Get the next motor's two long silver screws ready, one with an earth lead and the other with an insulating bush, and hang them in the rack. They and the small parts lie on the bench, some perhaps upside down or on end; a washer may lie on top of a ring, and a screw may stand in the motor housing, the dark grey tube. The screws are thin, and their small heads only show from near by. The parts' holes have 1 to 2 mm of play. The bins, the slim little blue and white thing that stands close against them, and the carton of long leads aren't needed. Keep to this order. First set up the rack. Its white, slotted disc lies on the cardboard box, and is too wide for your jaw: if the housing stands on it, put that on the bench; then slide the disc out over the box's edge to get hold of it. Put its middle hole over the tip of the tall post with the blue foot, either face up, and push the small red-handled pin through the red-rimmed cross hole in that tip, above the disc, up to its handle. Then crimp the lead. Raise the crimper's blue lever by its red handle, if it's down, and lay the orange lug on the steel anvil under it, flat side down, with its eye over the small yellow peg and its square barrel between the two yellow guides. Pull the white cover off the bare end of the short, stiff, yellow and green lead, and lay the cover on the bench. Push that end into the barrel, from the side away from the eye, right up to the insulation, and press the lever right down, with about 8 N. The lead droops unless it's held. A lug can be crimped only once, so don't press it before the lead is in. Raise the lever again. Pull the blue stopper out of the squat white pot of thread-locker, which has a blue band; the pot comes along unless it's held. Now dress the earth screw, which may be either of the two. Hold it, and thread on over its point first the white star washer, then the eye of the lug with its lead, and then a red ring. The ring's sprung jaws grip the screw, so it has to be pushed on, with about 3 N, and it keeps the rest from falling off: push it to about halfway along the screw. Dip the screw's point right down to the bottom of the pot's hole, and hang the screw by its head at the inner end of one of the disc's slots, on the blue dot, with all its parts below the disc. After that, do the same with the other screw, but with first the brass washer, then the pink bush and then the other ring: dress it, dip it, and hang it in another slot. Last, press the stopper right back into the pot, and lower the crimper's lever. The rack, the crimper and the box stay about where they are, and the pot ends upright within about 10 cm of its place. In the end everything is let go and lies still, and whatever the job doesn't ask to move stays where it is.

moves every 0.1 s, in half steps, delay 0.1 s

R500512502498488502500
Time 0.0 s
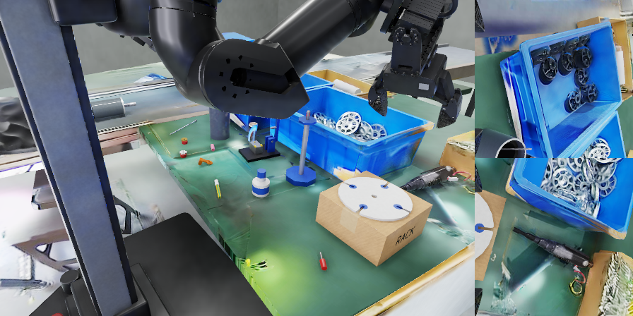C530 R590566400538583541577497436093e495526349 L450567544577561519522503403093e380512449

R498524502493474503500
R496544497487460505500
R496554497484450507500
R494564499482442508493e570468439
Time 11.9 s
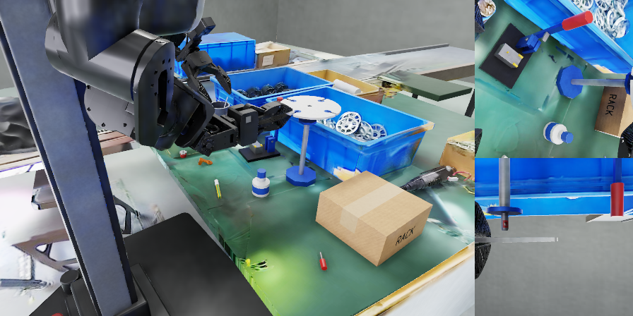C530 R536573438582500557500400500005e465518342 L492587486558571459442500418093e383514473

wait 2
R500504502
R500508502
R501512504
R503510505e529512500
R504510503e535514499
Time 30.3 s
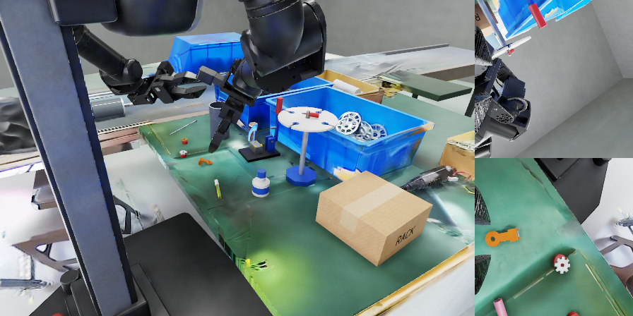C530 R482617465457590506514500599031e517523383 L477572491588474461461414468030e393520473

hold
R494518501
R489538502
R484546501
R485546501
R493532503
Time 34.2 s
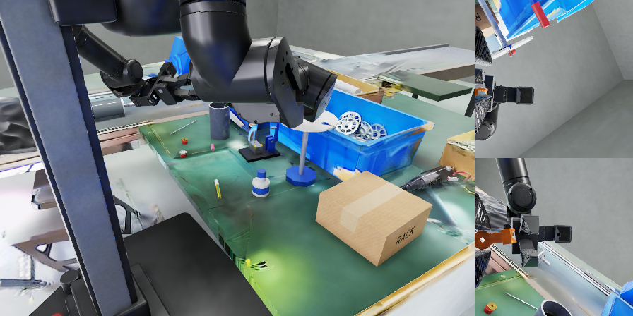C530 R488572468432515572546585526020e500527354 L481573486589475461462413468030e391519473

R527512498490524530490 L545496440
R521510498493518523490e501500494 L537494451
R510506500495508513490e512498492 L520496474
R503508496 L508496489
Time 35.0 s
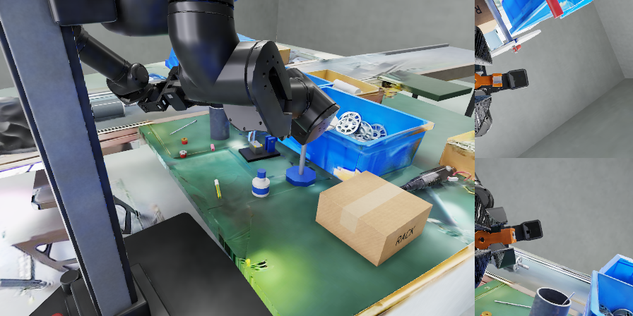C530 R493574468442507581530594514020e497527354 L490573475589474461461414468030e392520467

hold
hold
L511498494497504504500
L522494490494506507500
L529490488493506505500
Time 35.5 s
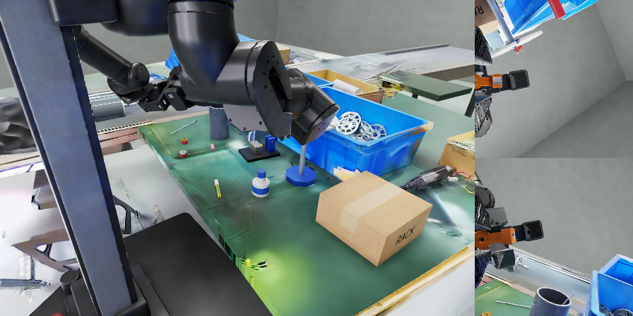C530 R493574468442507581530594514020e497527354 L490573475589475461462413469030e392520468

L529488488495506503500
L522492490
L518492493
L509498496
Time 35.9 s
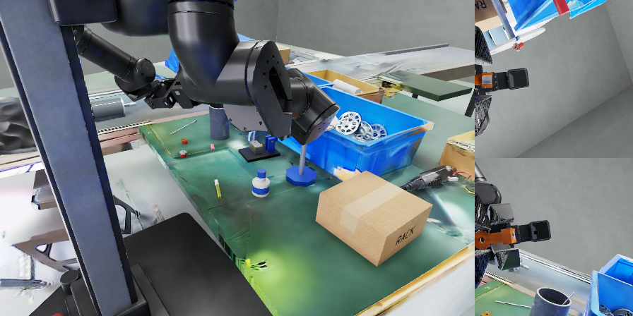C530 R493574468442507581530594514020e497527354 L496571473588477458464411473030e393520469

L505498497
L502498498498500500470
L502498498498500500470
L502500498498498500479
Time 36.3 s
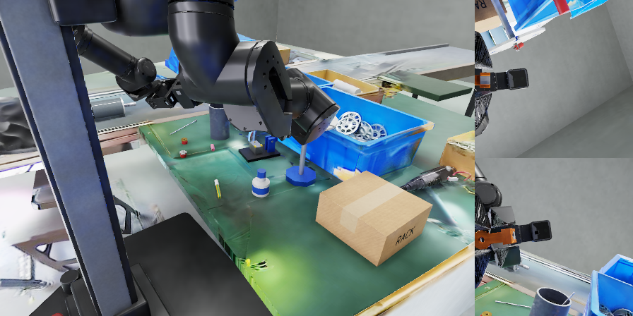C530 R493574468442507581530594514020e497527354 L496571472588477458464411474019e393521469

L500500498500498500486
L500500498500500500486
L500500498500500500486
hold
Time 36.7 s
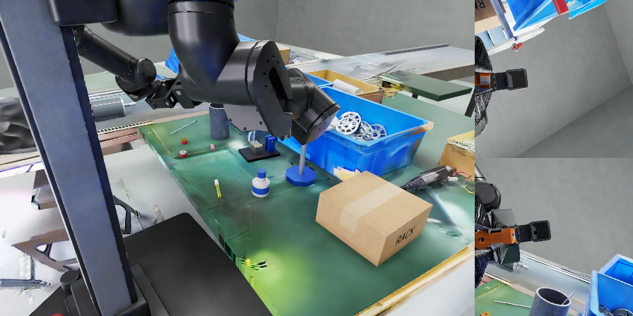C530 R493574468442507581530594514020e497527354 L497571472588477459464411473015e393521468

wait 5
R500500500500500500515
R500500500500500500515
R500500500500500500513
R502500498500502500505
hold
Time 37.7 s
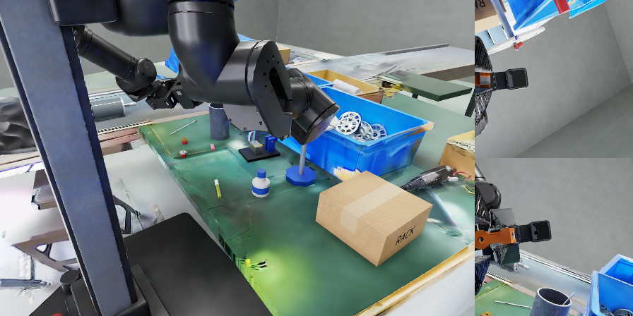C530 R493574468442507581530594514033e497527354 L497571472588476459464411474015e393521468

hold
hold
R511498486
R520500472500500498500
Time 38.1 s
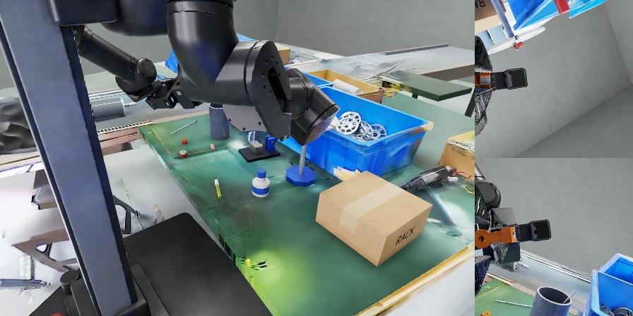C530 R493574467442507581530594514033e497527354 L497571472588476459464411474015e393521468

R524516456495502487500 L505500497504506501490
R520524451492506478500 L510500492508510500490
R508544442487510465500e475476423 L522502482520522500490
R501560439481512453500e459470414 L530506474528532502490
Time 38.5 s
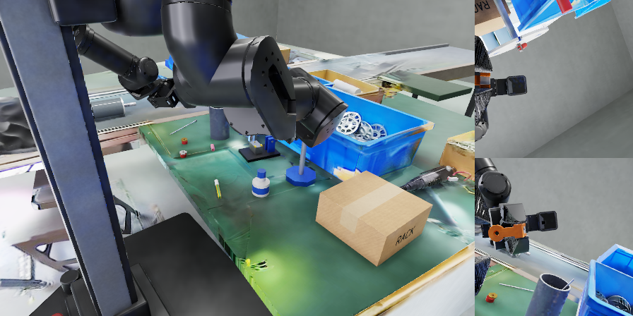C530 R498577460446516583542590509033e495525345 L498572470586479453463412471015e394521471

R488568432477512446495 L538510473538540502490
R488570432475516442495 L539518469545544501490
R487572426476516440494 L537526477551544499490
R481572425476514440500 L535532481554544497490
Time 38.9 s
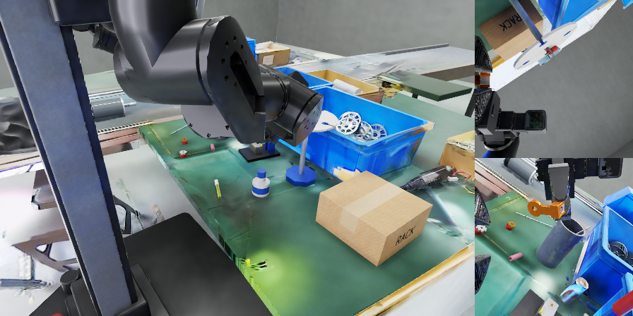C530 R499592448470548582575565489029e484517330 L504576465569499428455421458015e401521482

R478572428475514442495 L531538490556542495490
R478570430475514446500 L527542498556542495490
R478562438479514453500 L523546507557540493490
R479556446482512457500 L526546514557538491490
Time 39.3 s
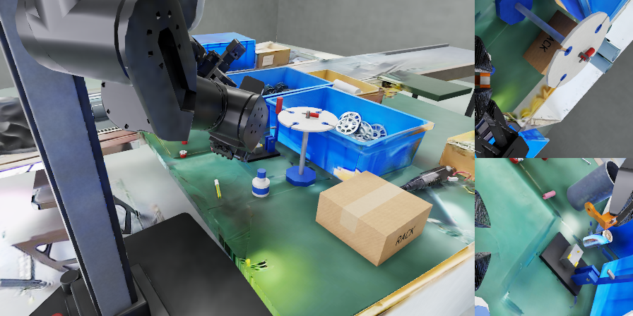C530 R500606434505567574593523472025e471509322 L509585464546530416439442446015e411520492

R482544459486508470500 L524548521557536491490
R484534470488506479500 L523550527557536490490
R495516485494502489500 L523552536558536488490
R489506496e516502493 L522552539556534487490
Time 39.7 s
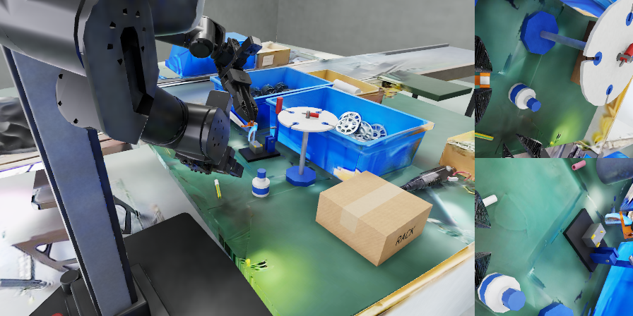C530 R498613427524571566594500465024e465507323 L513596469528562427422470445015e419518499

Re522504490 L520550539549530490490
L517548538545528491490
L517540528534522493490
L515534515524518493490
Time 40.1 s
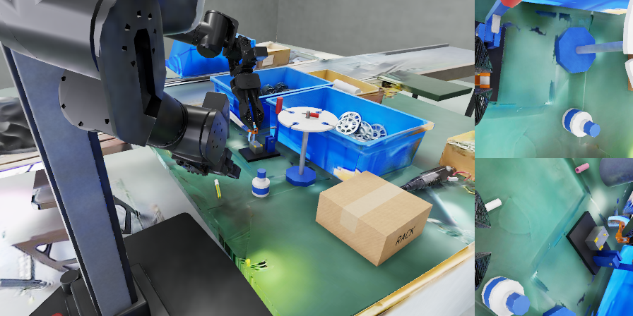C530 R497614426524571566594500466024e467507322 L517607478521582447411494456015e425516501

L512534502513510497490
L508532493506504499490
L506526489
Re515502495 L506522489
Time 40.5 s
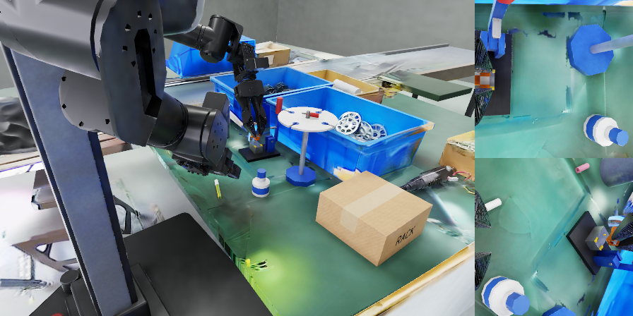C530 R497614426524571566594500466024e467507322 L519612480520586453408500461015e429517501

Re515502495 L506512493
L503504495
hold
hold
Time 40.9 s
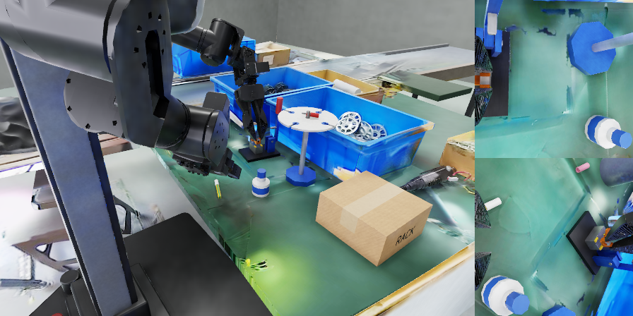C530 R497614426524571566594500466024e469507321 L519615478520586454408500461015e431518500

hold
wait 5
L502502498502502500508
L503504496
L503506496
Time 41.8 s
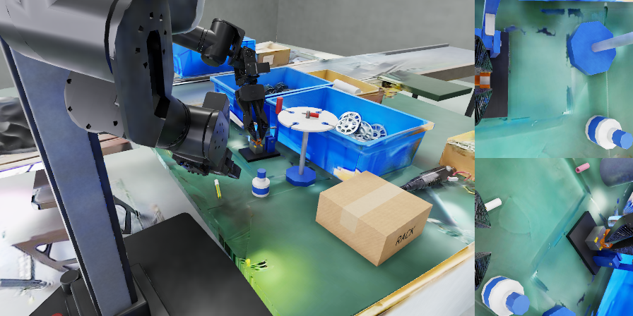C530 R497614426524571566594500466024e469507321 L520615478519587454408500462016e431518499

L500508500
L500510500
L500510500
L500506500
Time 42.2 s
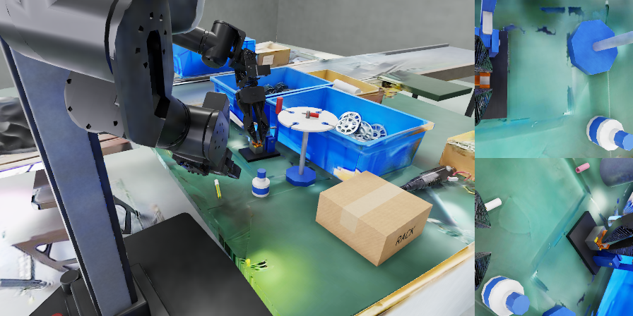C530 R497614426524571566594500466024e469507321 L520617478519587454407500462016e432518499

hold
L500500500500500500514
L500500500500500500506
hold
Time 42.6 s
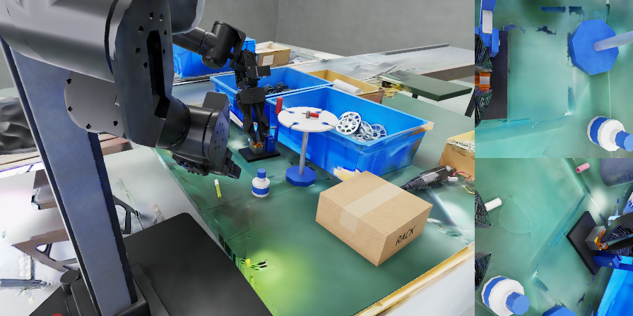C530 R497614426524571566594500466024e469507321 L520618478519587454407500462021e432518499

hold
hold
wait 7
R495504497496488499500 L497490505
R489506494492476500500 L496482509
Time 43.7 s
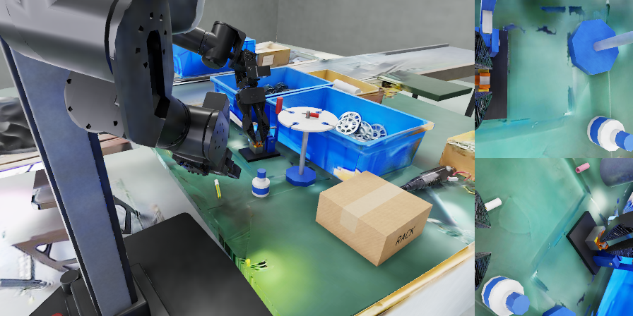C530 R497614426523571566594500467024e470507321 L520617478519587454407500462022e432518499

R487506493487462501500 L492464519
R483506494485454501500 L489452524
R485506495488452499500 L481454510500502498500
R483506494488454499500 L473464494
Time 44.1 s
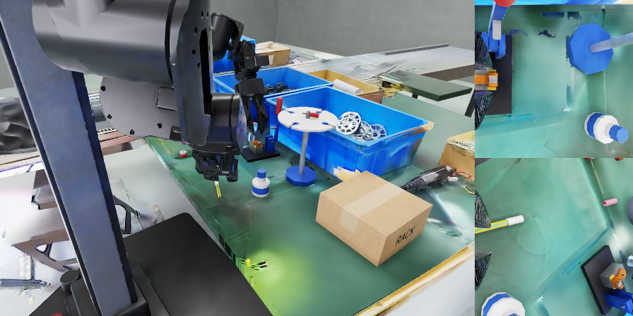C530 R493616424504578563600500494024e479508318 L518610480519587454407500463022e428516502

R489506496490466500500 L454492458496508499500
R493500503494476499500 L443512433494510499500
R496500501496488499500 L429526408494514501500
L421530398494516501500
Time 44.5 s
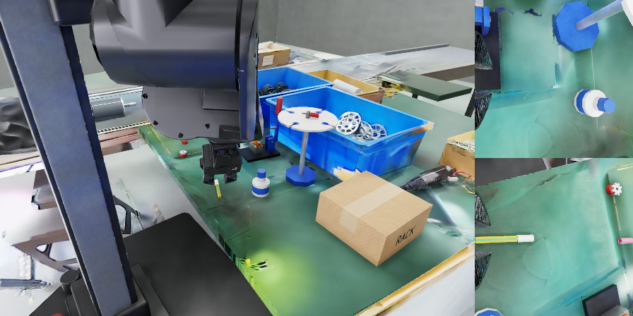C530 R490617423491582557599500516024e488510319 L510609471518586451405501468022e420516501

L422530396494514501500
L421530400494514501500
L431526410494514499500
L439522420494512501500e468510469
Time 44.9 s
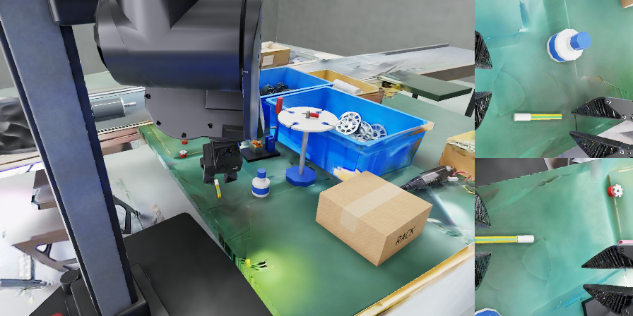C530 R490617423490582556599500517024e489510319 L498614454513584447403500476022e413518497

L453516441496508501500e475508472
L469510453496504499500
L486506479
L492502488
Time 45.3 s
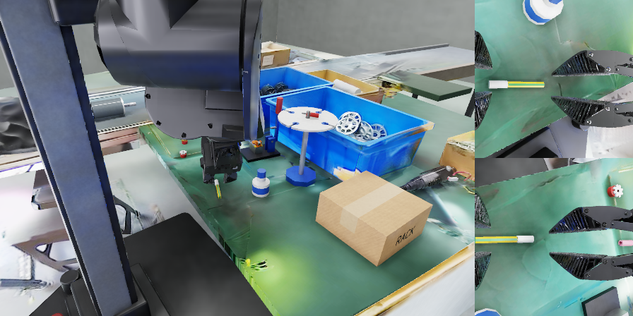C530 R490617423490582556599500517024e489510319 L488618441510582444402500483022e409519493

hold
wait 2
R499518506 L500516490
R498538512 L501534484
R499548514500498500500 L500544480
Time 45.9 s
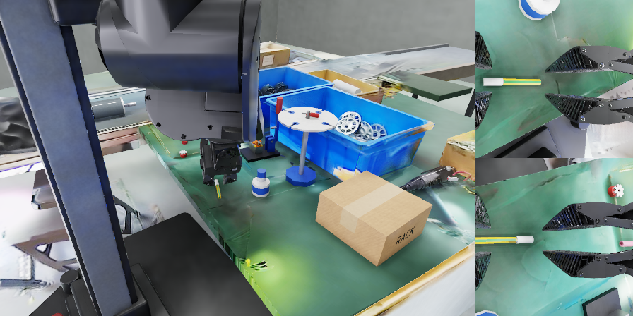C530 R490620424490582556599500517024e489511320 L488620439510582444402501483022e409520491

R501548515 L501544484
R502534511 L502532490
R501522506 L500522498
R502510502 L502510502
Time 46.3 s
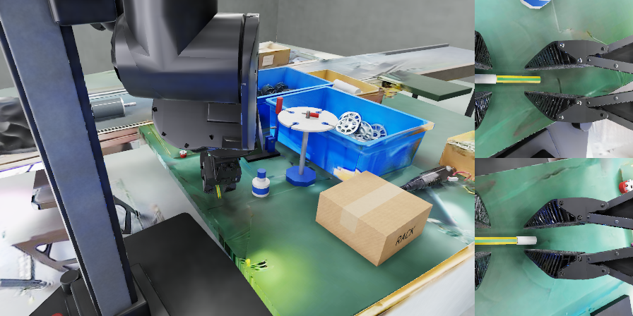C530 R489627426490582556598500518024e489515325 L488627436510582443401500483022e413522488

L500504502
R500500500500500500476 L502502500500498500478
R500498500500500500476 L502502500500498500478
R500498500500500500484 L500500502500500500486
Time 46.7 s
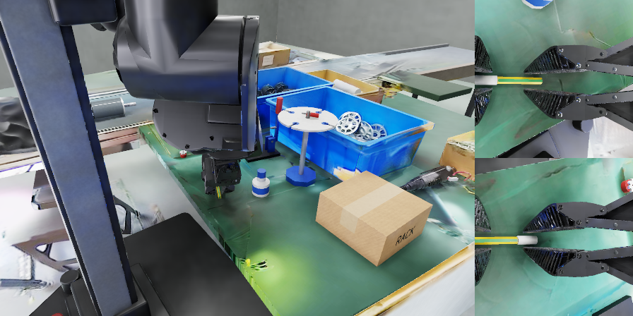C530 R489628426490582556598500518012e489516326 L488628436510582444402500482012e413522488

R500500500500500500494 L500500502500500500492
R500500500500500500494 L500500502500500502492
R500500500500500500494 L500500502500500502492
hold
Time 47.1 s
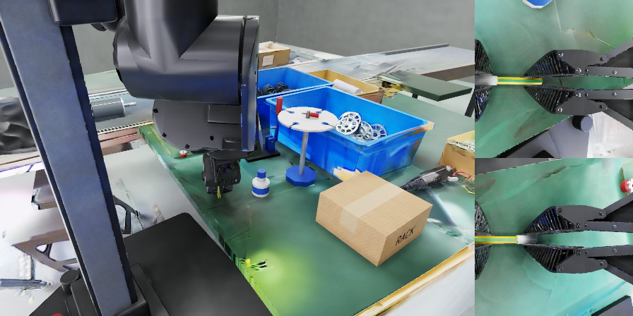C530 R489628426490582556598500518007e489516326 L488628436510582443402500483009e413522488

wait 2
R502498498 L500498500
L500496502
R500498498 L498496508
R498498498 L495498513
L493500525
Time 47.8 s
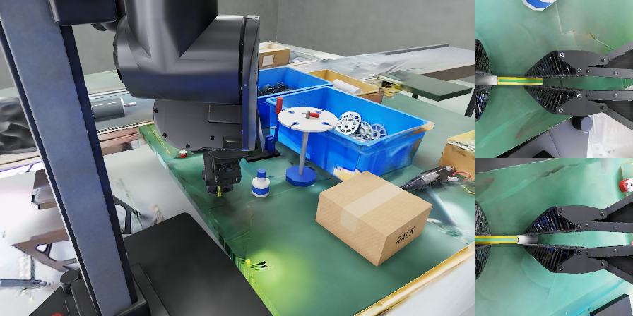C530 R490628426490582557598500518007e489516326 L488627437510582443402500482009e413522488

L491502533
R499502494 L492506537
L494506529
L497504516
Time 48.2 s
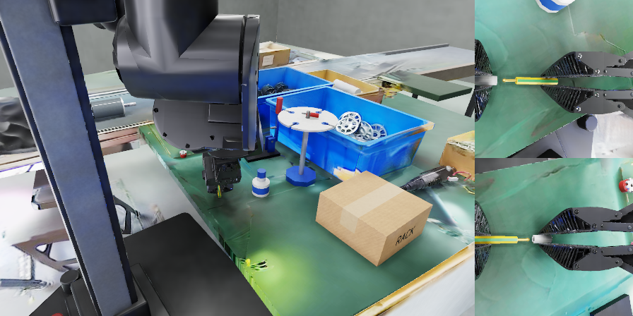C530 R490627426490582556598500518007e489516326 L487628442510582443402500482009e413521490

L496502507
L497500504500500500514
L497500504500500500514
L497500504500500500512
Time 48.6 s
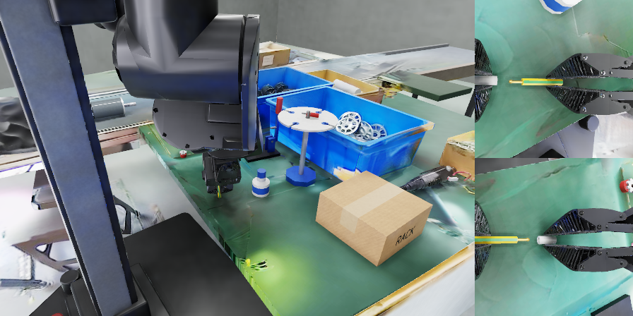C530 R490628426490582556598500518007e489516326 L487628443510582443402500482014e413521491

L498500502500500500505
hold
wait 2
R502484502 L499482504
R501468504 L498466510
